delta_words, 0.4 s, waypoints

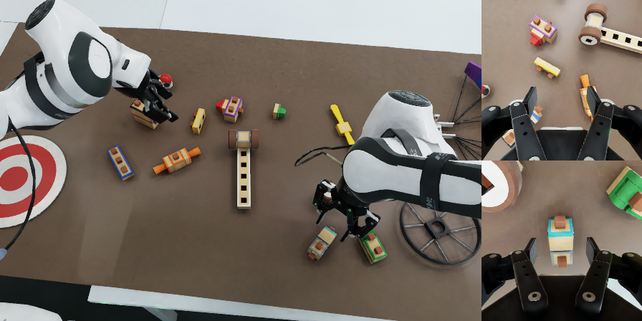R 196 810 284, -23 92 -32, 75 -4 -66, 60. L -169 718 552, 46 88 12, 28 -2 -96, 69. Camera 859, -1 87 49, 100 1 0

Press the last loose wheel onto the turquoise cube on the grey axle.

R left 5 down 26 near 6 tipaway 1 ccw 2 tipleft 1 open 1 L right 0 tipaway 0 close 1
